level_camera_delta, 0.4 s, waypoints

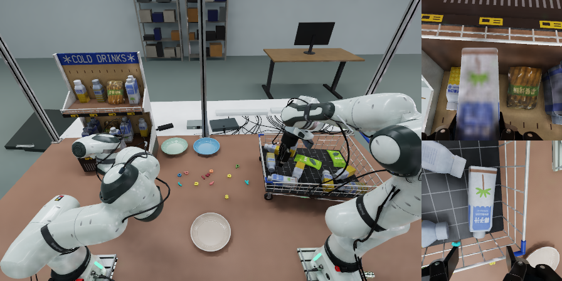R 356 743 773, -23 95 -20, -19 -25 -95, 66. L -553 707 956, -1 48 88, -100 5 -4, 49. Camera 996, 0 61 79, 100 0 0

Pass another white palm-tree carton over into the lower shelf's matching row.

R541566481500504478499 L488516583499500506460
